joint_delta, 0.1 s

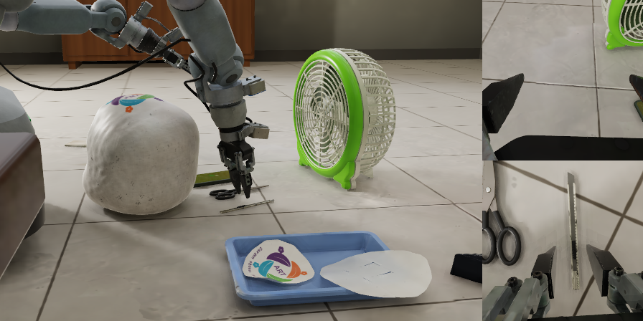R joints -18 63 -58 70 106 -30 43, 459 -114 38, 19 3 -98, 14 -99 -1, 33. L joints 70 -71 -44 -92 -4 29 31, 545 332 242, 80 -21 -56, -25 -97 1, 101. Camera -77 -1175 424, 43 86 -26, 89 -45 0

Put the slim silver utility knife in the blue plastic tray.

R494524490446481505467496
